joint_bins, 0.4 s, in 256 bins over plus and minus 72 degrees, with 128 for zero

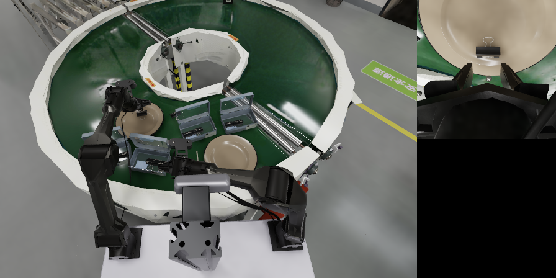R joints 71 110 -89 -25 61 83, 234 76 112, 45 11 -89, 4 99 14, 37. L joints -2 125 -114 2 56 -8, 554 294 99, 46 2 -89, -10 99 -3, 38. Camera -128 -18 877, 54 -2 -84, -6 -100 -2

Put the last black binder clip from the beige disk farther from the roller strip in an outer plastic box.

125 135 126 129 128 123 112 128 134 123 128 127 128 114
